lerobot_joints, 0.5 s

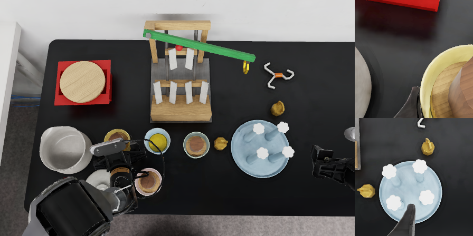R joints -9 51 -45 3 54 -3, 227 -323 329, 55 -7 -83, -13 -99 0, 83. L joints -50 126 -34 -65 -50 1, 310 162 61, 75 18 -64, 24 -97 0, 72. Camera 149 -6 859, 28 -1 -96, -2 -100 0
{"right_j1.pos": -9.4, "right_j2.pos": 50.6, "right_j3.pos": -44.5, "right_j4.pos": 2.9, "right_j5.pos": 54.0, "right_j6.pos": -2.9, "right_grip.pos": 82, "left_j1.pos": -50.2, "left_j2.pos": 125.8, "left_j3.pos": -33.9, "left_j4.pos": -65.3, "left_j5.pos": -49.9, "left_j6.pos": 1.0, "left_grip.pos": 71}

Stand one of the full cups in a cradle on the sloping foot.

{"right_j1.pos": -9.4, "right_j2.pos": 50.6, "right_j3.pos": -44.5, "right_j4.pos": 2.9, "right_j5.pos": 54.0, "right_j6.pos": -2.9, "right_grip.pos": 82, "left_j1.pos": -40.6, "left_j2.pos": 103.8, "left_j3.pos": -32.3, "left_j4.pos": -64.8, "left_j5.pos": -33.8, "left_j6.pos": 20.7, "left_grip.pos": 60}
